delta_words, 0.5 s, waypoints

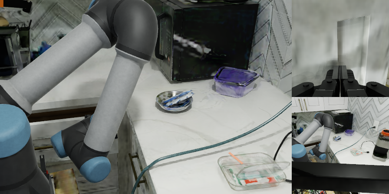R -232 680 971, -36 63 69, 14 77 -62, 1. Camera 813, 0 47 88, 100 0 0

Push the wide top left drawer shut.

R left 17 away 68 tipaway 5 cw 1 close 1
